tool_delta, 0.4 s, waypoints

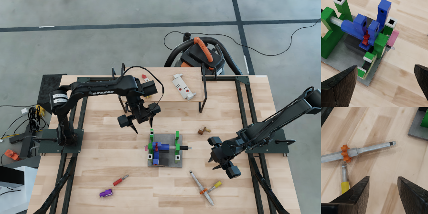R 212 945 163, -52 78 -34, -37 15 92, 31. L -95 883 315, 22 79 -58, -90 -6 -43, 65. Camera 1042, -2 90 43, 100 2 0

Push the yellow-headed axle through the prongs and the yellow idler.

R427434519504511469501 L477492463523498466515
